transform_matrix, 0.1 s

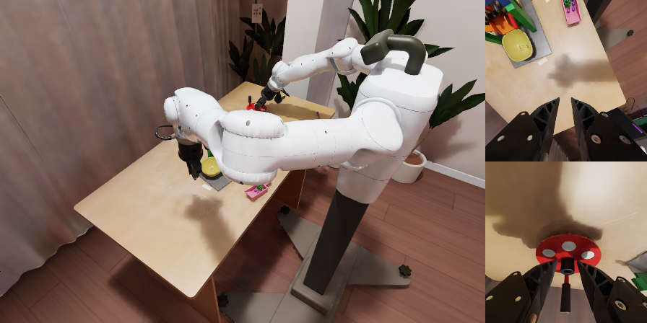R 621 -369 31, 49 8 -87, -17 99 -1, 34. L 435 329 203, 6 3 -100, -87 49 -4, 22. Camera -54 745 856, 41 -59 -69, -82 -57 0
right matrix: -0.855 -0.172 0.489 0.621 -0.153 0.985 0.078 -0.369 -0.496 -0.008 -0.869 0.031; gripper: 0.034
left matrix: -0.492 -0.868 0.061 0.435 -0.869 0.494 0.033 0.329 -0.059 -0.037 -0.998 0.203; gripper: 0.022

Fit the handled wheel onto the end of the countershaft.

right matrix: -0.855 -0.173 0.489 0.621 -0.154 0.985 0.080 -0.369 -0.495 -0.007 -0.869 0.031; gripper: 0.029
left matrix: -0.493 -0.868 0.062 0.435 -0.868 0.495 0.034 0.328 -0.060 -0.037 -0.998 0.204
